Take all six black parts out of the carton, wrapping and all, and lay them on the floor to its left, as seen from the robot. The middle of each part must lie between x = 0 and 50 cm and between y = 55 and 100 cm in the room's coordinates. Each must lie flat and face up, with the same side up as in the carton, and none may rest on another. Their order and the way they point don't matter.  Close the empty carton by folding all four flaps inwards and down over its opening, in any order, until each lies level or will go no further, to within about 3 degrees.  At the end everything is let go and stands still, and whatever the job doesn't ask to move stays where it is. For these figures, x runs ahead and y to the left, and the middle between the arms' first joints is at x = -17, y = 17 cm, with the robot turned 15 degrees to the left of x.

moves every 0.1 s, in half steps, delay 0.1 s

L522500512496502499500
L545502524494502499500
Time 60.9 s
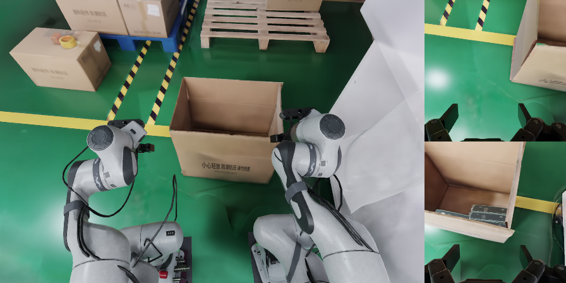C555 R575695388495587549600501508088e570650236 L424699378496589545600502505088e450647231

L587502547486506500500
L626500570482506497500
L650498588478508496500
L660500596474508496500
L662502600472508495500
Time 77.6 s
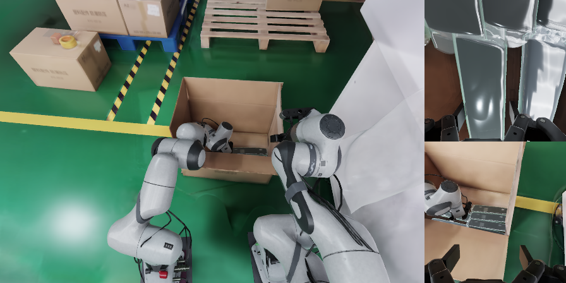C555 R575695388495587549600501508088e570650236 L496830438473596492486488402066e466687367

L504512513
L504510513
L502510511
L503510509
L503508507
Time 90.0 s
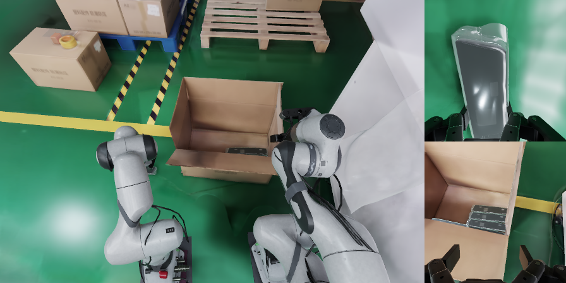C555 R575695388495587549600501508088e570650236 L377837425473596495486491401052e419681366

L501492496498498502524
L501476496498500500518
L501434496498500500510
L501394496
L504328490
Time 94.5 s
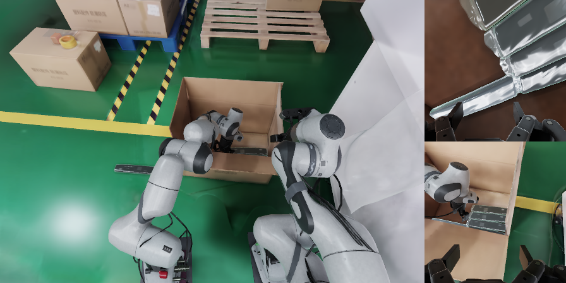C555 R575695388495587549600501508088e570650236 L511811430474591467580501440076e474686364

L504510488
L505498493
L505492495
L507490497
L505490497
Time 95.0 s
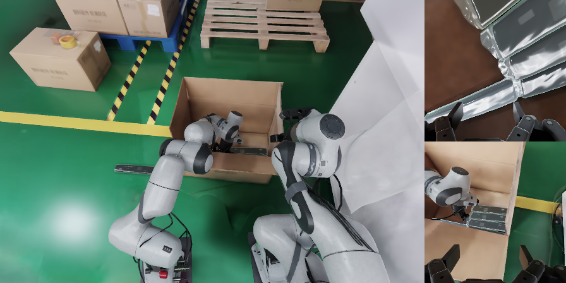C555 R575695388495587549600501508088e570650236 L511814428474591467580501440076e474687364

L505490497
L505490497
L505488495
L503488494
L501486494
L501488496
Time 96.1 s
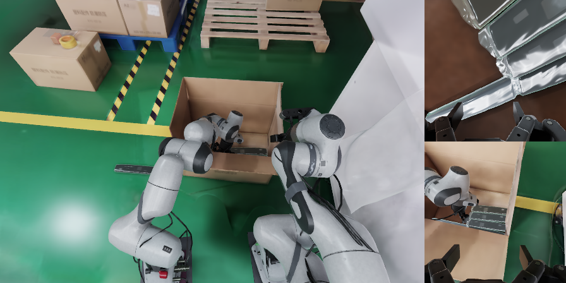C555 R575695388495587549600501508088e570650236 L511813428474591469579501438076e474685364

hold
hold
hold
hold
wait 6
L501536494500500498512
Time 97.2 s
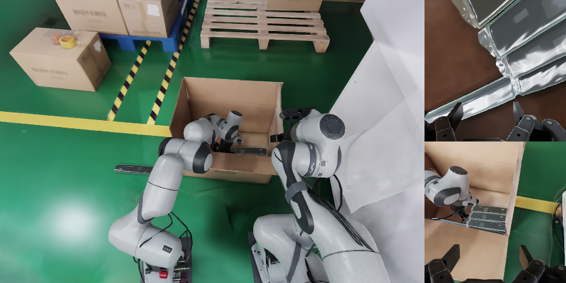C555 R575695388495587549600501508088e570650236 L511813428475592468579500439076e474685364

L502572486500500498512
L499600482500500498509
L497614479
L496602485
L497582495
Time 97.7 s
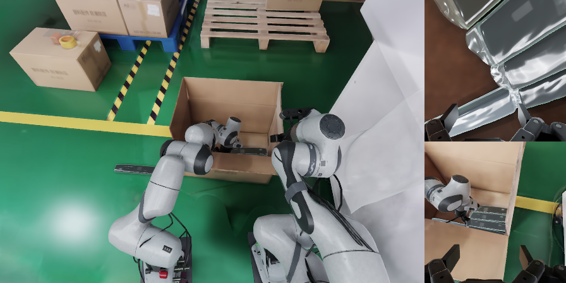C555 R575695388495587549600501508088e570650236 L511825424477592468579498439088e474690365

L497552508
L496530513
L481516517
L464508518
L461504516
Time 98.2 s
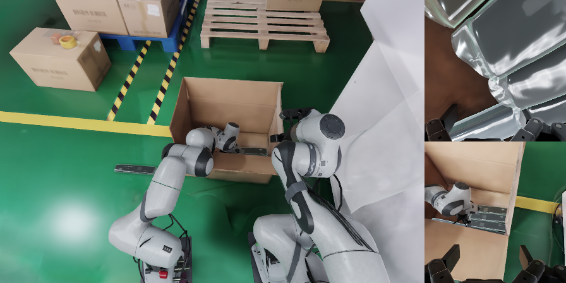C555 R575695388495587549600501508088e570650236 L510834424478592467579498439088e474697365

L464502512
L473500514
L483498515502506502500
L490498523504508503500
L494496534504510501500
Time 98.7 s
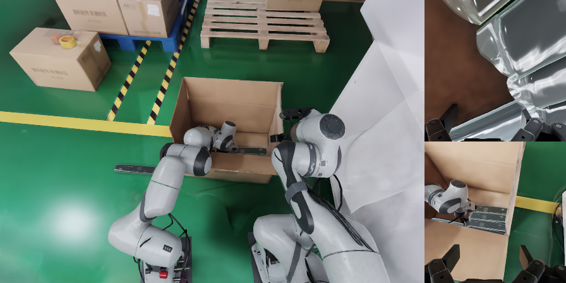C555 R575695388495587549600501508088e570650236 L506834426478592468579498439088e472697366

L497496544506514501500
L499500553508516501500
L498502559508518501500
L498504560508518501500
L496506560508518503500
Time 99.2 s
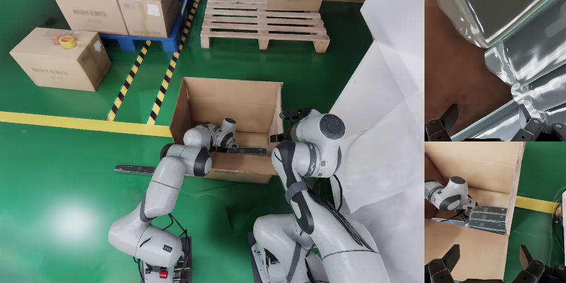C555 R575695388495587549600501508088e570650236 L508832433480594472575496434088e472699366

L494506558508518503500
L491506551505516505500
L491506543505514507500
L497502530503512509500
L507498517502508511500
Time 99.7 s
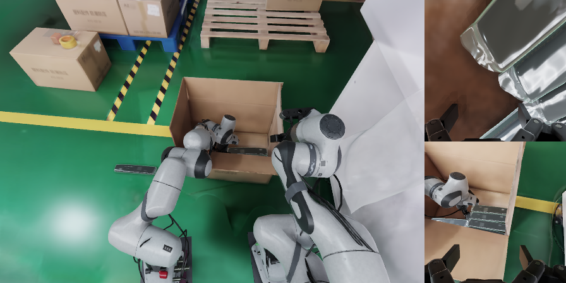C555 R575695388495587549600501508088e570650236 L509832442482596477570496429088e472704366

L511468506500506510500
L512440500500506510500
L498432489497518508500
L483430479495530507500
L469436464491538507500
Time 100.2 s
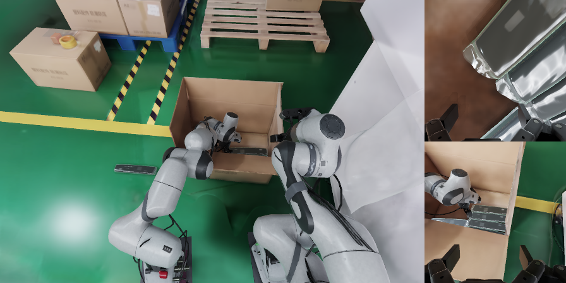C555 R575695388495587549600501508088e570650236 L513827445482596479566496425088e474703366

L463444455489544504500
L460448451488546502500
L459450453488546502500
L461450455490546500500
L463450457490548500500
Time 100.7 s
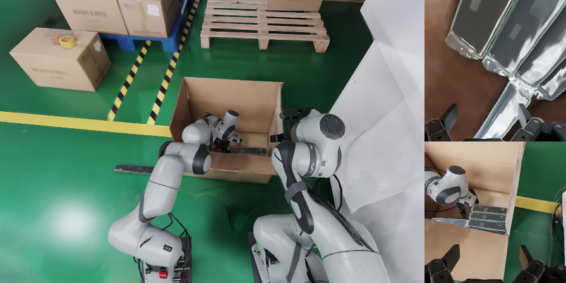C555 R575695388495587549600501508088e570650236 L510819439479595478545490412088e472692366

L463450457489548502500
L463448457489548502500
L468456462493540503500
L471462469495532505500
L473472477497522506500
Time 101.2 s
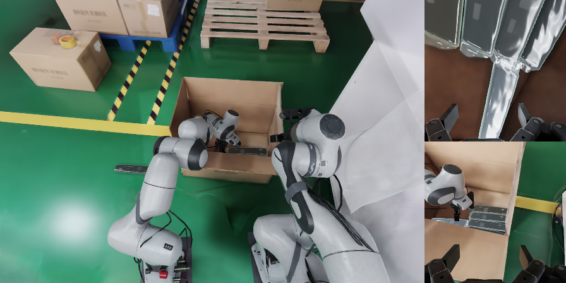C555 R575695388495587549600501508088e570650236 L506812434475594477521482404088e469682365

L477480482499516506500
L480486488501512506500
L481488491501508506500
L483488495503506505500
L485488495503506505500
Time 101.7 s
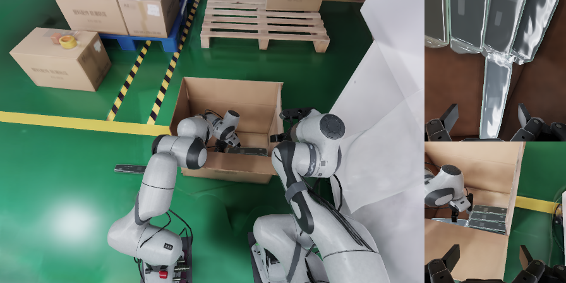C555 R575695388495587549600501508088e570650236 L505811432474594477515480403088e468679364

L487488496503504505500
L492490497
L496496497
hold
hold
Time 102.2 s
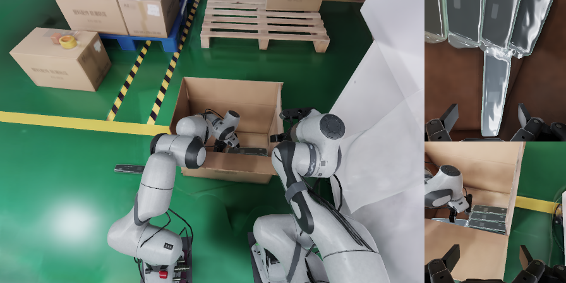C555 R575695388495587549600501508088e570650236 L503809431471593479512482402088e468676364

L502504502
L502502502
L501502504
L501502504
L501502504
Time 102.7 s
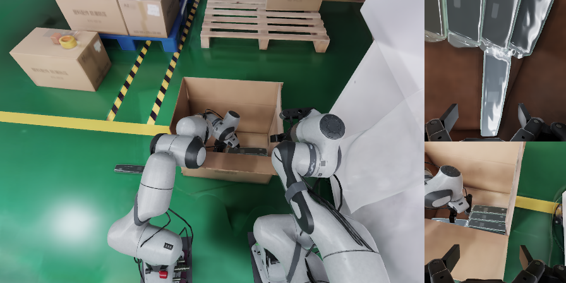C555 R575695388495587549600501508088e570650236 L503809431471593479513482402088e468676363

L501502504
L501502504
L501502504
L501502504
L501502504
L502502502
hold
L500504500
L500504500
L500504500
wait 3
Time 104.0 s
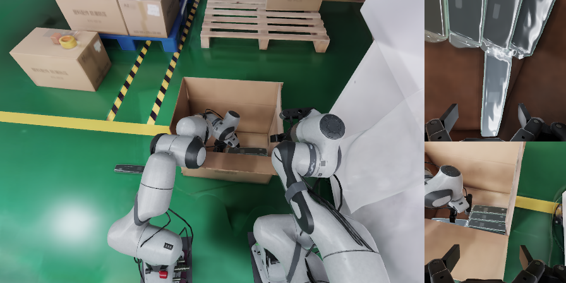C555 R575695388495587549600501508088e570650236 L503809431471593479513482402088e468677364

hold
hold
hold
L502508500500496500484
L504518503502490502484
L509522506505472505487
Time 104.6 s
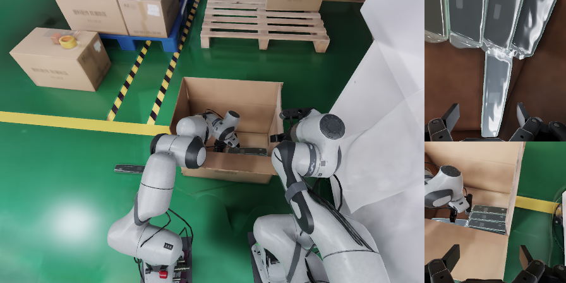C555 R575695388495587549600501508088e570650236 L503810431471594479514483402080e468677364

L515524509507456507500
L520518512509444510500
L527510511509440510500
L529502509506438511500
L529498509504436513500
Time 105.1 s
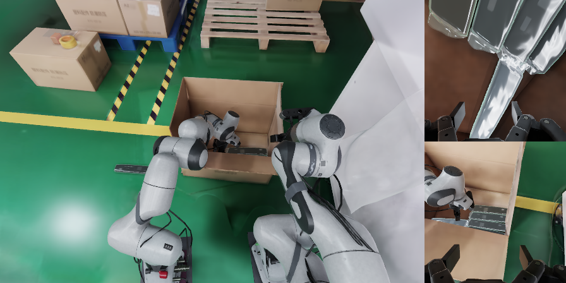C555 R575695388495587549600501508088e570650236 L505813434473594478540490409072e469683365

L529496509504436515500
L529498511502436514500
L527500509502444512500
L525502506500454510500
L522502502499466506500
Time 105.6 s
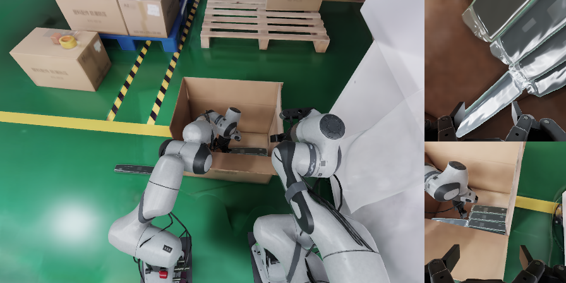C555 R575695388495587549600501508088e570650236 L508813437474592472571498429072e473690365

L518500499497476504500
L515498496498486502500
L513496496496490499500
L511496494496494499500
L512494492496494499500
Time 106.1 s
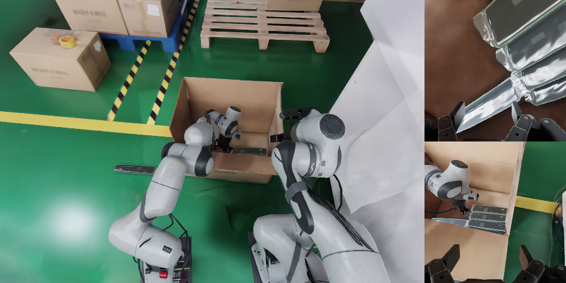C555 R575695388495587549600501508088e570650236 L510814438475592470578501437072e474695365

L509496493
L505498495
hold
hold
hold
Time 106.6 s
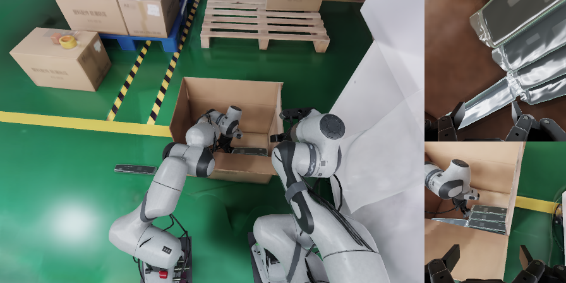C555 R575695388495587549600501508088e570650236 L511813437476592468579500439072e475696365

hold
hold
hold
hold
L497536491500500500516
L495570483500500500516
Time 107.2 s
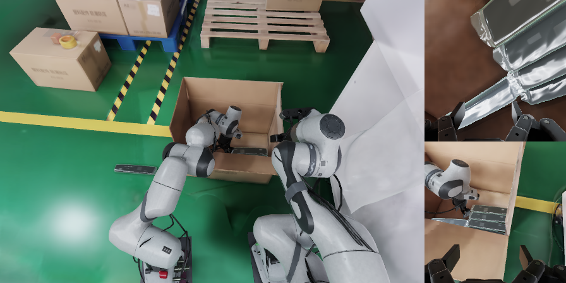C555 R575695388495587549600501508088e570650236 L511813437476592468579500439073e475696365

L495598479500500498514
L499614484
L503602494
L505584505
L506554513506502499500
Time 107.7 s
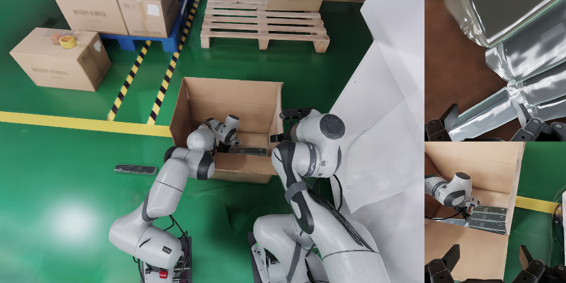C555 R575695388495587549600501508088e570650236 L509829432475591465580498440088e475704365

L507532519506502499500
L498516522506502499500
L487508520506502499500
L481504517504502499500
L479502515505504497500
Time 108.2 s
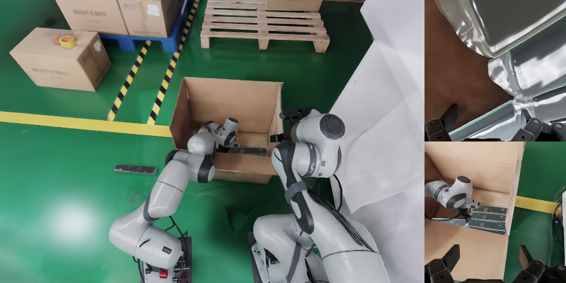C555 R575695388495587549600501508088e570650236 L508834433475591466580499440088e475710365

L488500520507506495500
L494498525510508491500
L497496532512510490500
L496494536514514488500
L499492542517516485500
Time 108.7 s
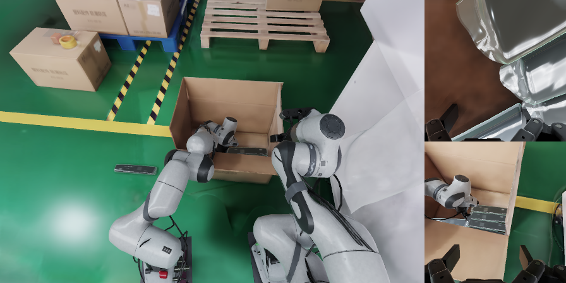C555 R575695388495587549600501508088e570650236 L507834436477593470580500439088e474709365

L500490547519518483500
L500488551519520481500
L500488551521522481500
L500486547519522481500
L503484543519522483500
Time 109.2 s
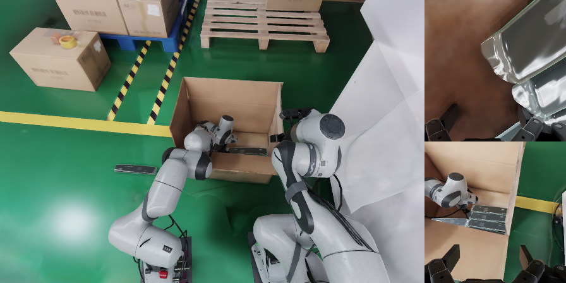C555 R575695388495587549600501508088e570650236 L508835446485597482575499434088e472706366

L502482535517520485500
L503482529514520486500
L512480514510516489500
L522478504507512495500
L523450496505510497500
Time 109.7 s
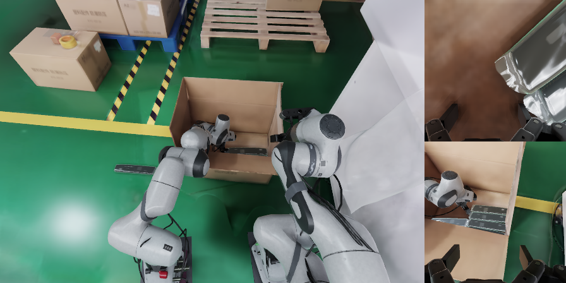C555 R575695388495587549600501508088e570650236 L509834453492599491571499429088e470703367

L523424494504510499500
L506416479499522504500
L490418462493536507500
L477428443488546512500
L470436434484552513500
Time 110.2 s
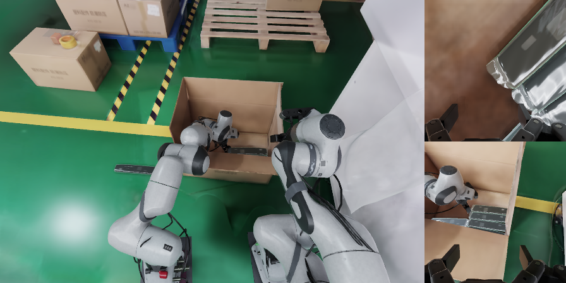C555 R575695388495587549600501508088e570650236 L513824453492599491565498424088e470697367

L467440432483554515500
L465440431483554515500
L464440433485554518500
L464438433487554518500
L469446442491546517500
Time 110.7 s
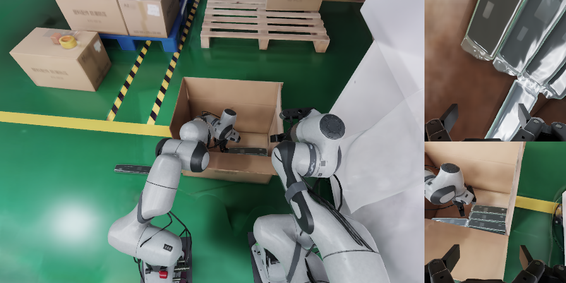C555 R575695388495587549600501508088e570650236 L508817444481597485541494409088e470687366

L476452451494538513500
L480462462494528509500
L481470470497522508500
L483476479499516506500
L485480483499512506500
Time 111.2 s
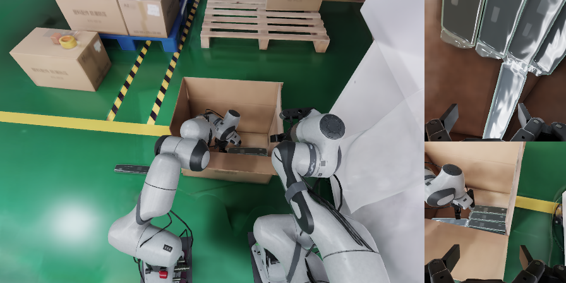C555 R575695388495587549600501508088e570650236 L506812438474595485527492404088e471681364

L488482486499512504500
L488482488499512504500
L490484488499510504500
L492484488499508504500
L495488491
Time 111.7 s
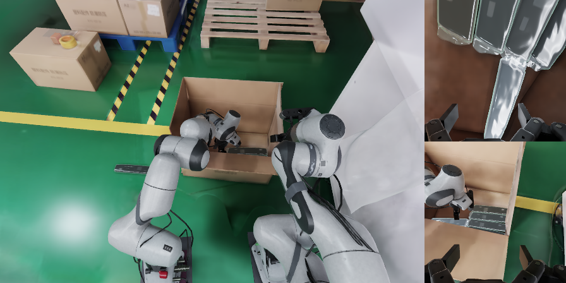C555 R575695388495587549600501508088e570650236 L505811438472595485524492403088e471679363

L497494493
L499500496
L498504498
L500506500
L500504502
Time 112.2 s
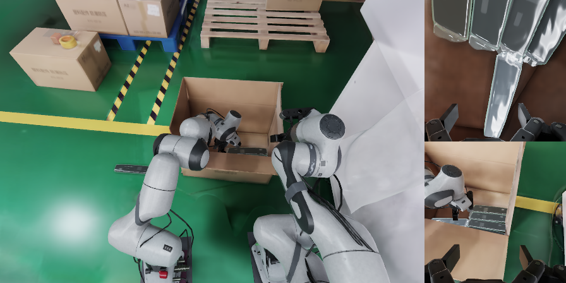C555 R575695388495587549600501508088e570650236 L504809436470594486522492403088e470677363

L501502504
L501502504
L501502504
L501502504
L503502505
L503502505
L503502505
L503502505
L504504503
L502504502
L502504502
L502504502
L502504502
L502504500
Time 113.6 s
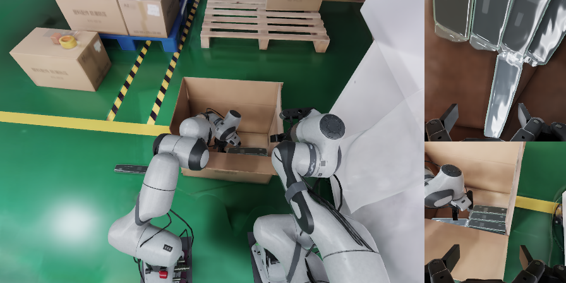C555 R575695388495587549600501508088e570650236 L504809436471595486522492403088e470677363

L500504500
hold
hold
hold
hold
